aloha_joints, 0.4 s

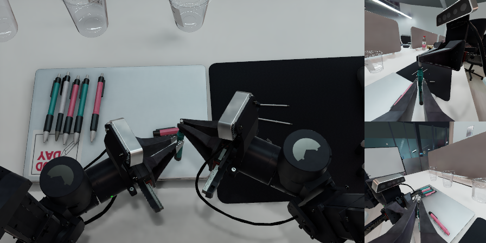R joints 32 100 35 67 -29 7, 330 8 153, 48 88 0, 87 -47 -15, 6. L joints -28 112 26 88 33 -3, 324 29 107, 49 -87 2, -87 -49 7, 9. Camera -3 4 849, 44 1 -90, -1 -100 -2
[-0.488, 1.957, 0.461, 1.538, 0.576, -0.044, 0.11, 0.563, 1.738, 0.605, 1.162, -0.501, 0.116, 0.06]

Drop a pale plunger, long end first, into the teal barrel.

[-0.488, 1.957, 0.461, 1.538, 0.576, -0.044, 0.00, 0.563, 1.783, 0.591, 1.215, -0.504, 0.116, 0.00]
